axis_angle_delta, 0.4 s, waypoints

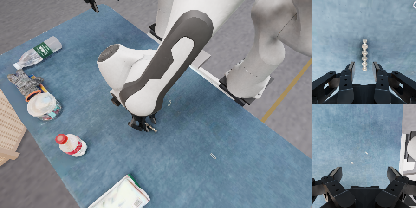R 321 -253 285, -5 1 -100, -100 2 5, 85. L 453 120 39, -6 37 -93, -99 -17 0, 34. Camera 590 308 661, -31 -34 -89, -74 67 0

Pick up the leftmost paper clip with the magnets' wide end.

left position: -0.2 0.1 -1.3; rotation: -0.82 0.05 0.57 0.4; gripper: 3.4
